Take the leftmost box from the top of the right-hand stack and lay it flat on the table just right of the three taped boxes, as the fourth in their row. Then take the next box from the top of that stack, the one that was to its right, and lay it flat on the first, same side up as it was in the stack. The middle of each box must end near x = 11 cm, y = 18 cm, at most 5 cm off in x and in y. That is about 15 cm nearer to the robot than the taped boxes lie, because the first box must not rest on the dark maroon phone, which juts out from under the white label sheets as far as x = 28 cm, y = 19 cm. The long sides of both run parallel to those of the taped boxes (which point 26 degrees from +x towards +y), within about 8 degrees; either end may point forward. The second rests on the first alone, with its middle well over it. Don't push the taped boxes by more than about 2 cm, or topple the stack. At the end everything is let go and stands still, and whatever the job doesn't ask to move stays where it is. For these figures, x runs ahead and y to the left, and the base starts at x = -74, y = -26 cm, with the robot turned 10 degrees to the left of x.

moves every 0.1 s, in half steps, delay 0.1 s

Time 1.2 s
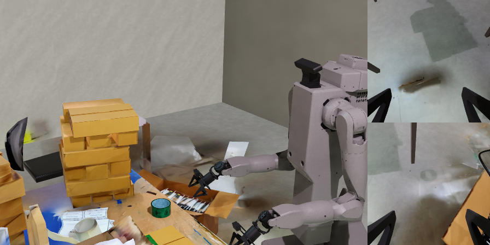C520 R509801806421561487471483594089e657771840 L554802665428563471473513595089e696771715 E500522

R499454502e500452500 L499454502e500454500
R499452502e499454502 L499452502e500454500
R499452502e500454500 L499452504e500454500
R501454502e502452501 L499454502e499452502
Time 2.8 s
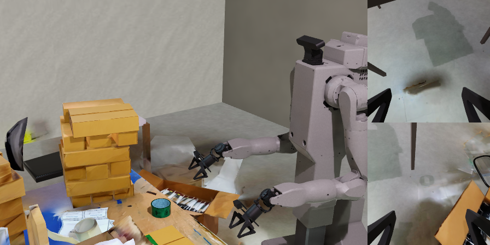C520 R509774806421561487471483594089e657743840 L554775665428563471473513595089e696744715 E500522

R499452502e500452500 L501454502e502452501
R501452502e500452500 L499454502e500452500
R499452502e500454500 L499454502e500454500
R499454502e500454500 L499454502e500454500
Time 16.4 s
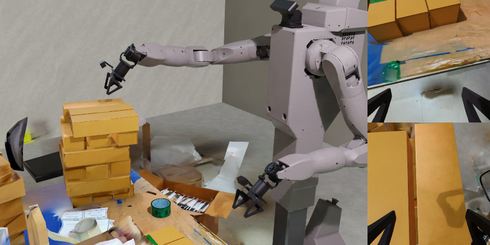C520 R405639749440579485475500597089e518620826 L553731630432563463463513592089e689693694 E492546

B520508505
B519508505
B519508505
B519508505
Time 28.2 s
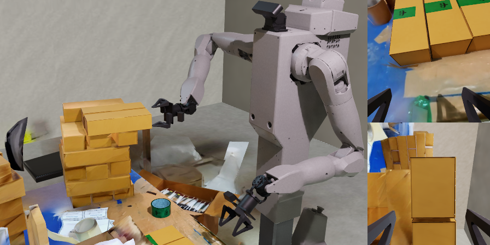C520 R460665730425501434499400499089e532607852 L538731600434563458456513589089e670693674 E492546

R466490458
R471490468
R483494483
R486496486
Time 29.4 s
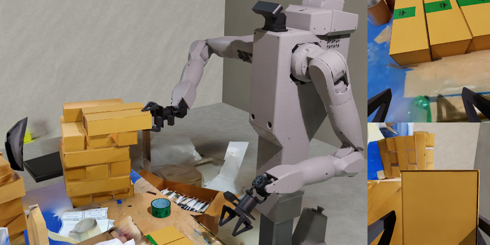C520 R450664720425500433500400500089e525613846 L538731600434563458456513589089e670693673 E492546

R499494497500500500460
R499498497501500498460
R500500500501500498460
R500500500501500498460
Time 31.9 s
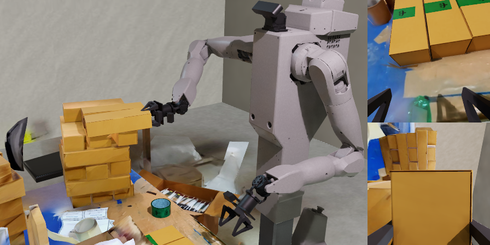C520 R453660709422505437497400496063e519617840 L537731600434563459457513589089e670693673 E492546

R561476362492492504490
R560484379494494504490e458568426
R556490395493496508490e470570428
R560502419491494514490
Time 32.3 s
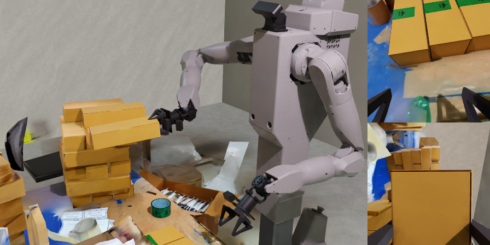C520 R465662687425506434495400497063e513629828 L538731600434563459457513589089e669693673 E492546

R568538439493490508490
R569552461495488509490
R564554474494490511490
R563556478492490510490e526558481
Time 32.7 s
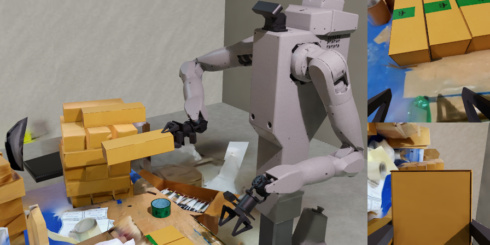C520 R478679680430507429494400496063e513641821 L538731600434563459457513589089e669693673 E492546

R566560476492490510490e532562482
R573566475492490510490e533566478
R582572472493488508490
R578568472494488506490
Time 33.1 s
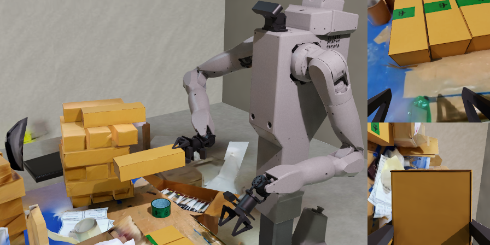C520 R493698677434508425494400495063e519651817 L538731600434563459457513589089e669693673 E492546

R569556473490490509490
R565554472490490511490e543560475
R569560471490488509490e551564476
R568566475491488507490
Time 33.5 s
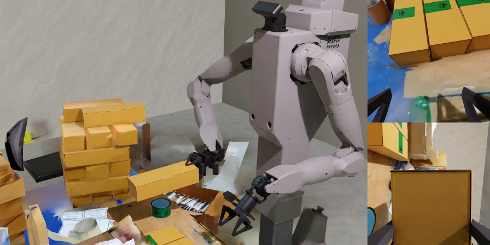C520 R503711673438505421497400497063e524661813 L538731600434563459457513589089e669693673 E492546

R568574482494488506490
R548576483493492508490
R526570481490496511490e561558466
R510564482490500509490e564556469
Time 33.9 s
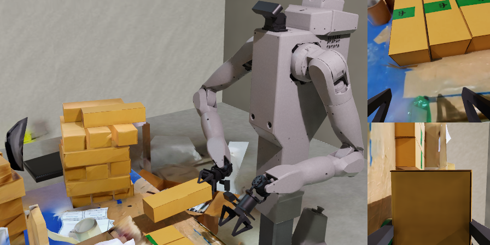C520 R513733671442505418497400496063e535672807 L538731600434563459457513589089e669693673 E492546

R510566491491500507490e559548472
R516554497494498504490
R508530496494498506490
R493486491490498509490
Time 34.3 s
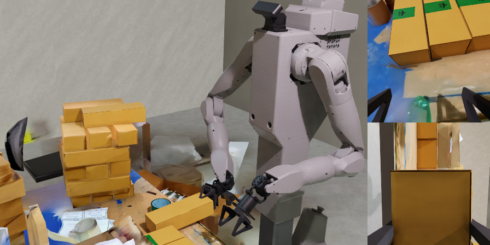C520 R517748671443507418495400496063e542679803 L538731600434563459457513589089e669693673 E492546

R486472491490500509490e511504498
R490466492490500509490e508500501
R496468494492500510490
R502472494493498508490
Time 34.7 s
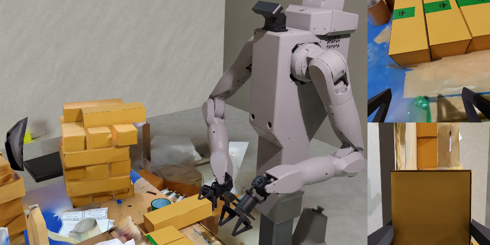C520 R515748671442506418496400496063e543680802 L538731600434563459457513589089e669693673 E492546

R498472493493498508490
R492470493493498508490
R493480495
R499488497
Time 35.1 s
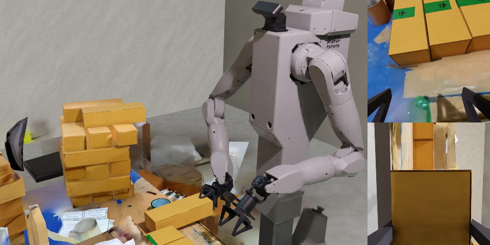C520 R515745670443501418499400499063e543680802 L538731600434563459457513589089e669693673 E492546

R500494500
hold
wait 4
R492512497
R483526494501502498490
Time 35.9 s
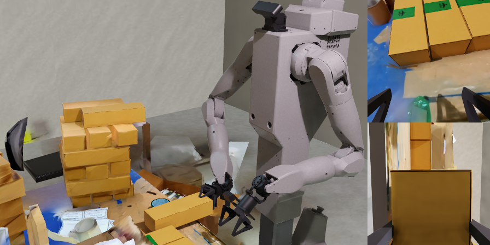C520 R515745670443500418500400500063e543680801 L538731600434563459457513589089e669693673 E492546

R481530489
R482530490
R494522492e531516485
R498522493e536518489
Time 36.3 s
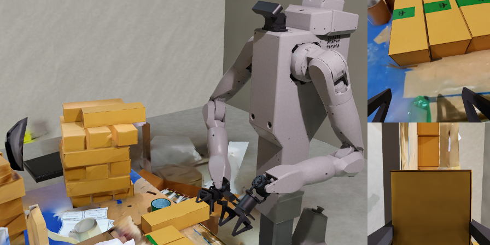C520 R510751669443501418500400499063e545682798 L538731600434563459457513589089e669693673 E492546

R505516498501500498528
R516518502504498495528
R508508501503498497525
R504510501504500495506
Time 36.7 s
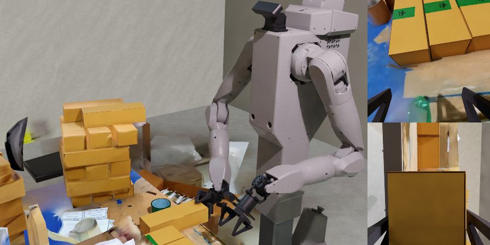C520 R511751668443499418501400501088e548684797 L538731600434563459457513589089e669693673 E492546

R503512503504502495500
R503512503504502495500
R503508503
R524504517
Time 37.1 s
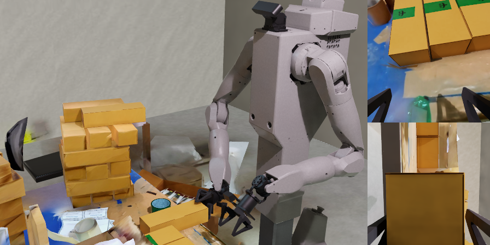C520 R511751668443499418501400501088e548684798 L538731600434563459457513589089e669693673 E492546

R548502532
R559492536
R565494544e541492551
R537456522e527486550
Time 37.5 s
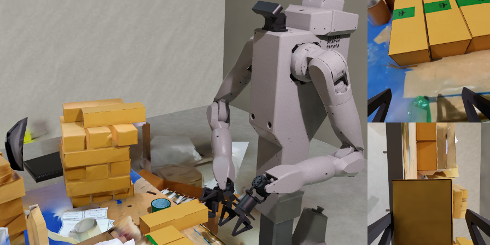C520 R520750672444499417500400501088e550683802 L538731600434563459457513589089e669693673 E492546

R513424500
R488440479
R449462469
R433490468
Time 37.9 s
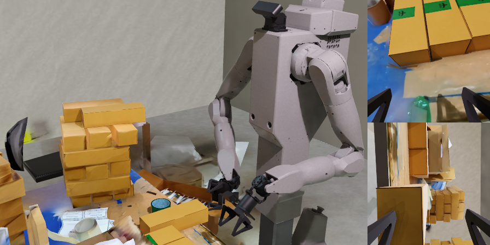C520 R519741670443500418499400500088e551682805 L538731600434563459457513589089e669693673 E492546

R442496465
R443494463e494508468
R441494462e495508466
R463494478
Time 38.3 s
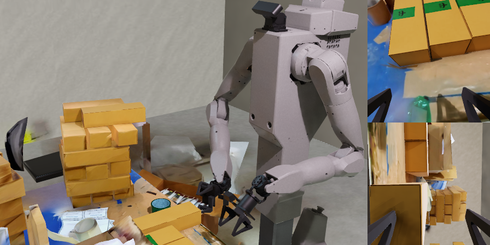C520 R509741664443501418498400500089e548682802 L538731600434563459457513589089e669693673 E492546

R511468523
R539442563
R533454558
R514496537
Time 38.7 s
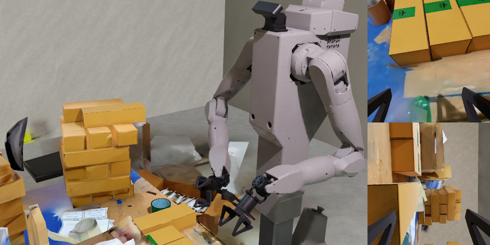C520 R512732670444499417500400502089e548680806 L538731600434563459456513589089e670693673 E492546

R498510512
R503498497
R499494496
R498494499
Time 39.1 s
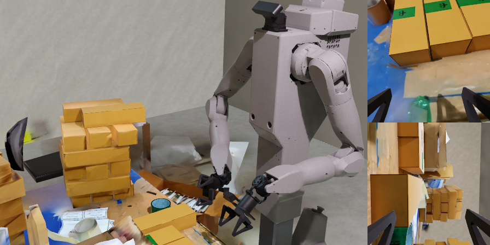C520 R513735671444500417499400500089e548679809 L538731600434563459456513589089e670693673 E492546

R499496502
R499496502
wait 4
L500496500
R490484518
R479470535500502500500
R463450563500506500500
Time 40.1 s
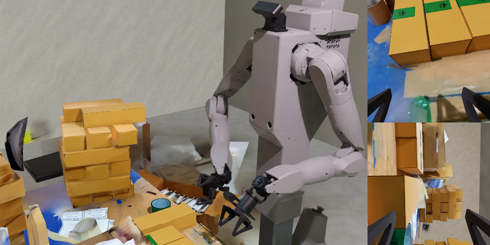C520 R510729673443499418499400502089e547676813 L538731600434563459456513589089e670693673 E492546

R450444582502508501500
R450436588502506501500
R455442590504506499500
R456440588504506499500
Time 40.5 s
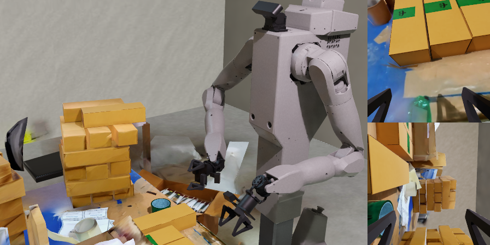C520 R500717689438499421499400501089e543665826 L538731600434563459456513589089e670693673 E492546

R454436588502506501500
R452436587502506501500 L500496500
R454440588502506501500
R457438585502504501500e499418561
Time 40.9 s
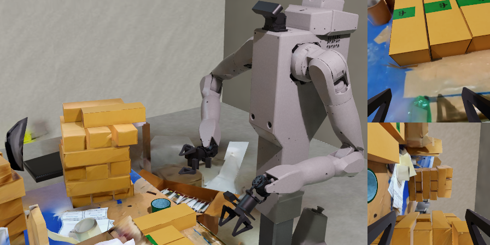C520 R490705705434500425500400501089e541650838 L538731600434563459456513589089e670693673 E492546

R457438585502504501500e500414559
R460442588502506501500 L498496499
R463444587503506499500
R457438585502506501500
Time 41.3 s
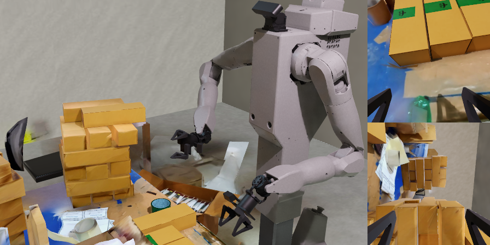C520 R482695719431500428499400501089e540636847 L538731600434563459456513589089e670693673 E492546

R454434583502506501500
R453436585
R455434586504504501500
R455436586504506501500
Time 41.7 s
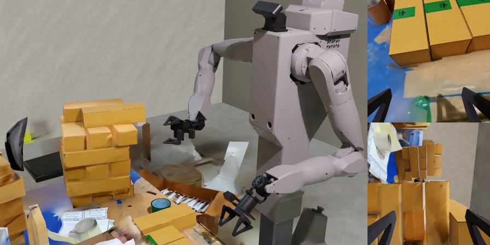C520 R472682734428500430499400501089e538616854 L538731600434563459456513589089e670693673 E492546

R455432586502506501500
R454434581502506501500
R453434579504506501500 L500496500
R449442560
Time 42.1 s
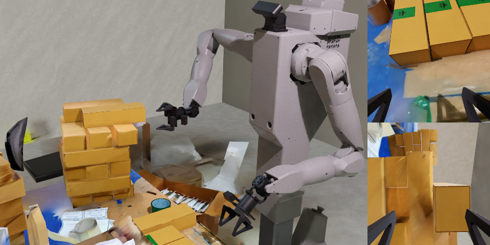C520 R464671750425501434498400500089e537597857 L538731600434563459456513589089e670693673 E492546

R445450540
R449462518
R455476507
R476488502
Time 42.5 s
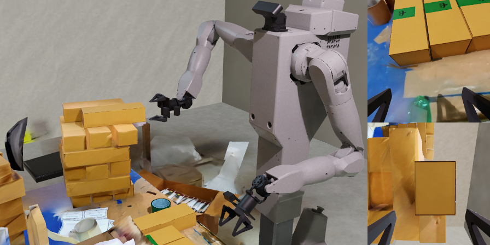C520 R455663755425501434499400500089e537588857 L538731600434563459456513589089e670693673 E492546

R491494501
hold
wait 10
R482498485500502500500
R463496466
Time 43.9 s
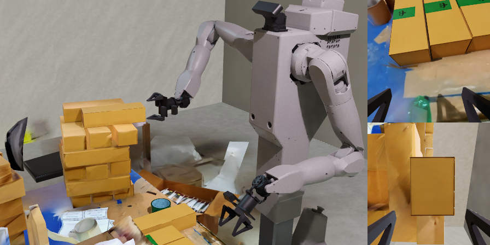C520 R453664754425502434498400499089e537590857 L538731600434563459456513589089e670693673 E492546

R458492457
R465490462
R471494473
R482494485
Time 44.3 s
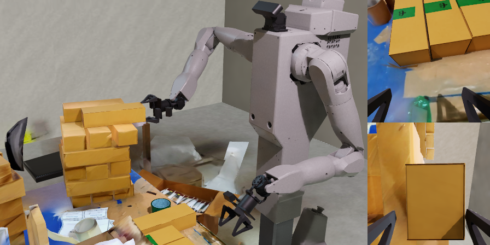C520 R446664747424502435498400500089e536598856 L538731600434563459456513589089e670693673 E492546

R486490486
R486494486
R483492488
R486492486499502502500
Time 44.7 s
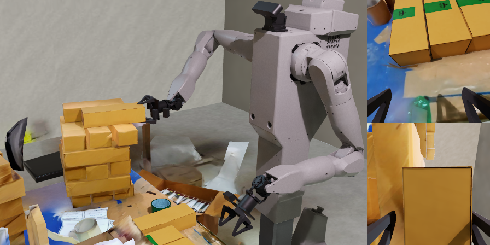C520 R443664745424501435498400500089e535602855 L538731600434563459456513589089e670693673 E492546

R489494488
R487492489
R487492489
R490492492
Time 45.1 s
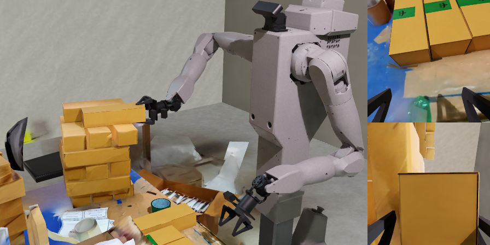C520 R441664743424501435498400500089e535605854 L538731600434563459456513589089e670693673 E492546

R495492496499500502460 L500496500
R498494499499500502460
R499498502500500500460 L500496500
R499498502500500500460
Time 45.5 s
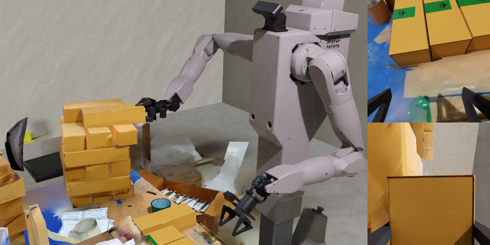C520 R440663742424500435499400501064e534606854 L538731600434563459456513589089e670693673 E492546

R499498502500500500460
R499496502500500500460
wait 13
R501484496
R503472492
R507460481
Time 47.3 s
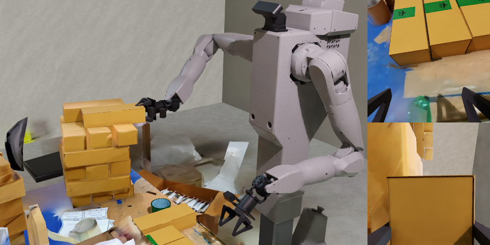C520 R440662742424500435499400501064e534606854 L538731600434563459456513589089e670693673 E492546

R511448470
R524458432 L500496500
R537468401498498506490
R545474378494498506490
